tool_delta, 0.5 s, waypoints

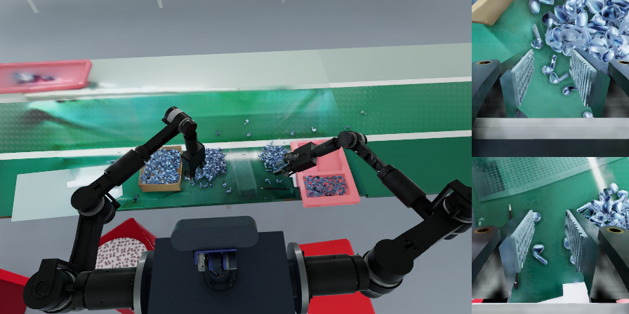R 169 1070 649, -59 80 13, 19 -2 98, 30. L -188 1078 627, -6 100 5, 62 -1 79, 35. Camera 1152, -1 83 56, 100 1 0

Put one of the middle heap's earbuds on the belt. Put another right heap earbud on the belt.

R469486508504500499505 L492500518501499499502
